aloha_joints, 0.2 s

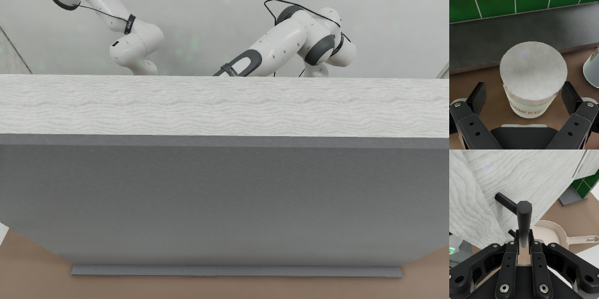R joints 49 -54 -75 -98 -3 82 -87, 375 -696 356, 26 71 -65, 94 -34 0, 16. L joints -36 42 -25 -82 86 140 -95, 601 -208 103, 77 -18 -61, -22 -97 1, 88. Camera 1055 -30 879, -60 0 -80, -1 100 1
[-0.631, 0.737, -0.431, -1.425, 1.502, 2.451, -1.660, 1.00, 0.854, -0.945, -1.307, -1.705, -0.047, 1.430, -1.525, 0.18]

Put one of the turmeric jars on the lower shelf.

[-0.642, 0.844, -0.427, -1.294, 1.514, 2.475, -1.591, 1.00, 0.868, -0.948, -1.312, -1.699, -0.037, 1.431, -1.522, 0.01]
